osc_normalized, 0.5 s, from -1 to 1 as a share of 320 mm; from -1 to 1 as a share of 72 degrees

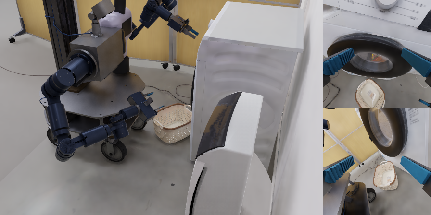R 382 -76 452, 34 93 -15, 76 -37 -53, 92. L 497 254 726, 88 -1 -47, 8 -98 17, 92. Camera 917 -1474 1426, -28 78 -56, 94 34 0

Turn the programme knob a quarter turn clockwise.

[0.000, 0.000, 0.000, 0.000, 0.000, 0.000, -0.98, 0.000, 0.004, 0.022, -0.027, -0.021, 0.016, -1.00]
